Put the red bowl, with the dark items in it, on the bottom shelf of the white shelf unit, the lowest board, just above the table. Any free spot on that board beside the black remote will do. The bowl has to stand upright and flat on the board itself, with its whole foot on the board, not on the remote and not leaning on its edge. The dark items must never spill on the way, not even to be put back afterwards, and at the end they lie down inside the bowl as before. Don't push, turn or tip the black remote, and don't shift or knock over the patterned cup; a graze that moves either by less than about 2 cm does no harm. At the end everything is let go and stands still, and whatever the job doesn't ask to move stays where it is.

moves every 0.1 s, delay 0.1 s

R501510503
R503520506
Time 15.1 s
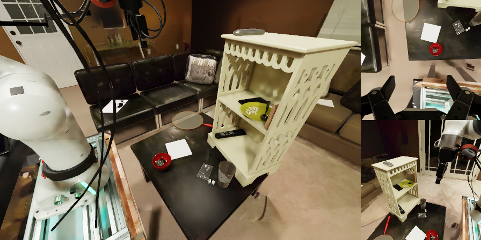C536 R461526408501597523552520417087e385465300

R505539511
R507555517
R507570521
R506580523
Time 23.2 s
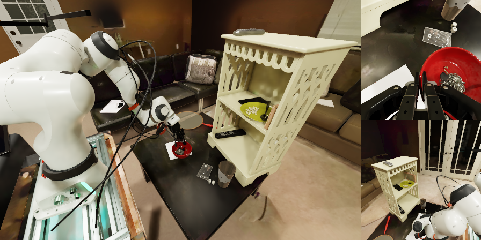C536 R510676423549584477479485403008e416533404

R552487503499470504492
R550489503499470503492
R549490503499470503492
R550492503499469503492
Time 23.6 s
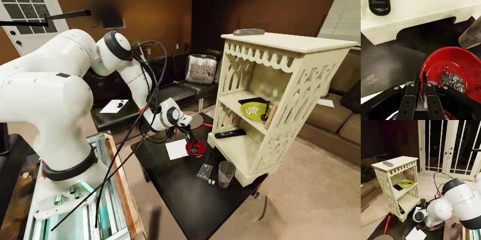C536 R526674423553584491508485402008e431534403

R552494505499469502492
R557496507499469502492
R560498508500469502492
R567501510500469502492
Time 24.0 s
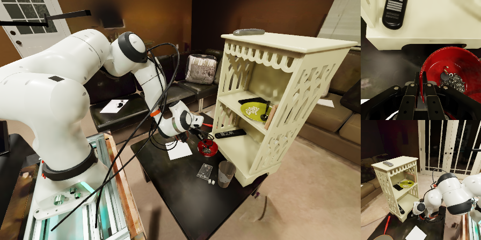C536 R541673422552585505537483409008e448534397

R574504512501470501492
R575505515502474500492
R573506518502478500492
R563508519502484499492
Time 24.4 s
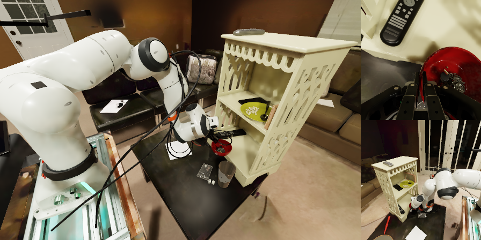C536 R560674423547586518559484421008e469537384

R554510520501489499492
R542511519501493498492
R532513518500495498492
R521515514500496498492
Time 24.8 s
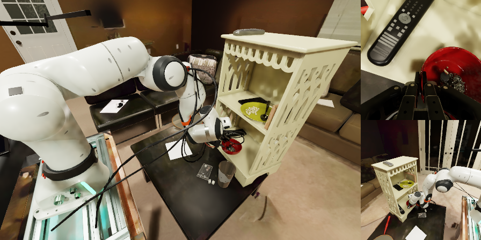C536 R572676426545586523565486425008e481543371

R514515510499497498492
R510513506499498498492
R509511504
R509506502
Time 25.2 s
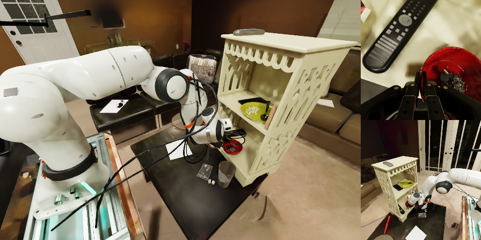C536 R573680428545586524566486426008e482549369

R509504501
R507504499
R506504499
R506504498
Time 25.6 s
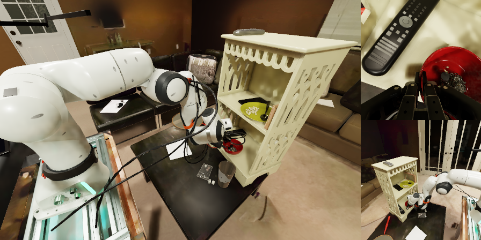C536 R574680429546585524566485426008e482550368

R505504498
R505504498
R505504498
R505504498
R505503498
R504504498
R503503498
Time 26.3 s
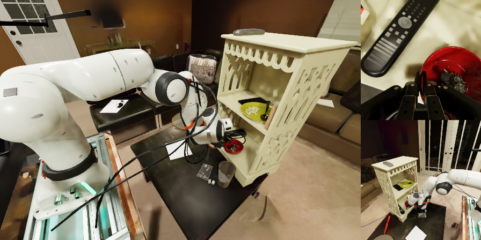C536 R575680429546585524566485426008e482551368

R502503498
R501503498
R500501498499499500521
R500498498499499500521
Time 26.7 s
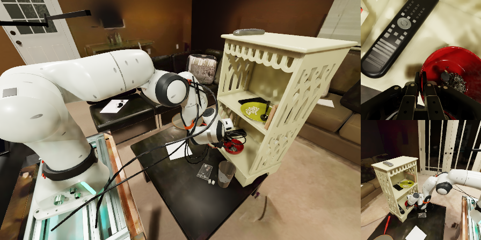C536 R575680429547585524566485426008e483551368

R498493497500499499520
R497487497502498498511
R494481495503498496506
R491476493504498495500
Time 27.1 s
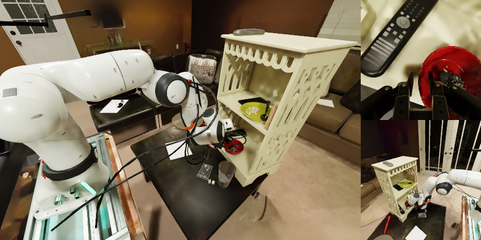C536 R576679428547584525567484427028e482551369

R487473492504500496509
R486469492505502497505
R475465488502503500515
R465461482500504502511
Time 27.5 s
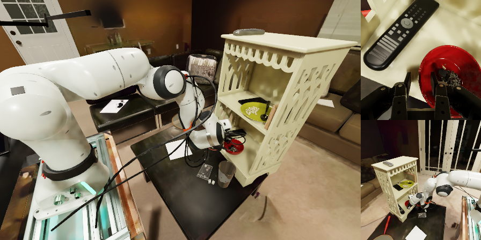C536 R572677426550582529569483430039e479548374

R451460475497505505529
R440459470496506507520
R438460469495507508539
R439461468495507508530
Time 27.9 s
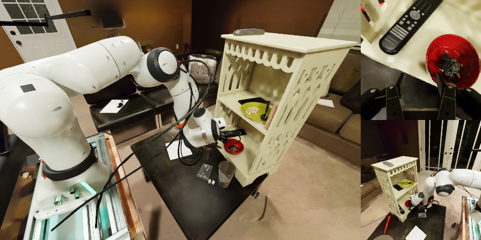C536 R560672422546585525570483430066e473537381

R450464473496507507522
R461466477498506505513e484445505
R475471482499506504505e490457501
R485476486500505502500
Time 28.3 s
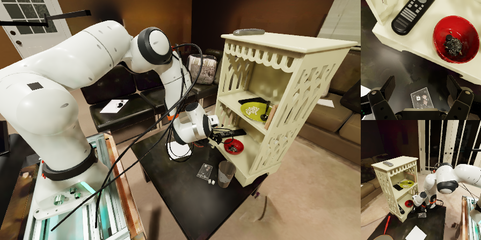C536 R548667417542588520568483429088e468527385

R491480490500504501500
R493483493
R494484495
R495483496
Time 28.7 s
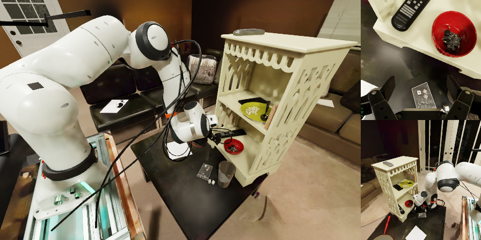C536 R547666415542589519568484428088e468524385

R496483496
R497483496
R498483496
R498483496
R498483496
R498483496
R498483496
R497484496
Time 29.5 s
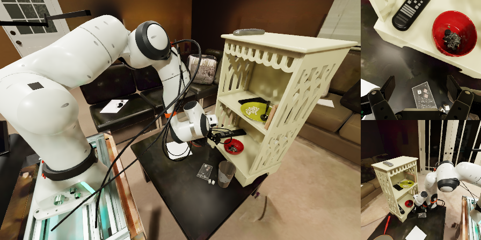C536 R547665416542589520567484428088e467523385

R496489495
R496494495
R497499495
R499501495
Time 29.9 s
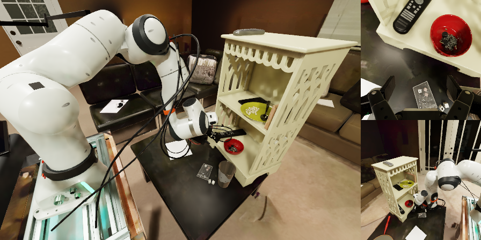C536 R546662415542589519566485427088e467520385

R500502496
R501501496
R501501497
R501501497
R501501497
R501501497
R501501497
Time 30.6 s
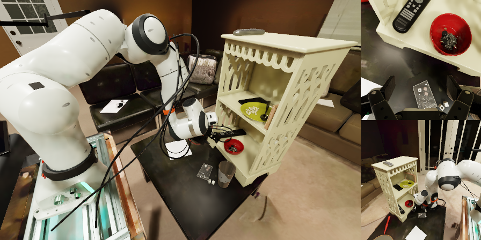C536 R546662415542589519566484427088e466520385

R500501498
hold
hold
hold
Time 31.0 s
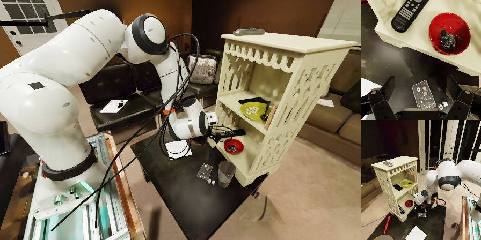C536 R546662414542589519566484427088e466520385

hold
hold
hold
hold
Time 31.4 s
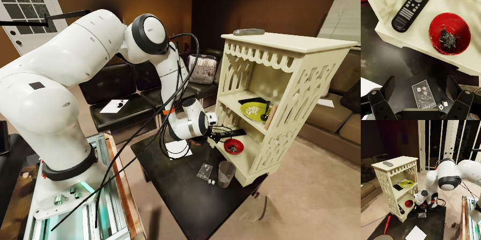C536 R546662414542589519566484427088e466520385

hold
hold
hold
hold
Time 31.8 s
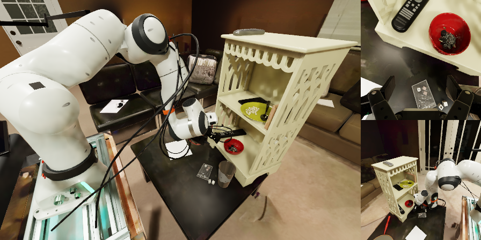C536 R546662414542589519566484427088e466520385

hold
hold
hold
hold
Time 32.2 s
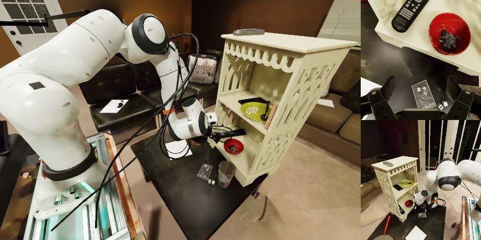C536 R546662414542589519566484427088e466520385

done
